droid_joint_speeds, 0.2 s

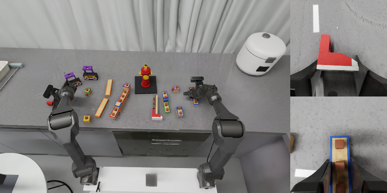R joints 0 103 -73 8 35 -10, 451 -276 13, 50 7 -86, 9 -100 -2, 31. L joints 18 107 -77 44 51 -87, 367 543 17, 11 63 -76, 98 -17 0, 57. Camera -145 11 870, 55 1 -83, 3 -100 0

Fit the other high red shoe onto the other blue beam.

[0.01, -0.01, -0.01, -0.02, 0.02, 0.02, 1.00, 0.00, -0.03, -0.03, -0.02, 0.02, 0.06, 0.83]
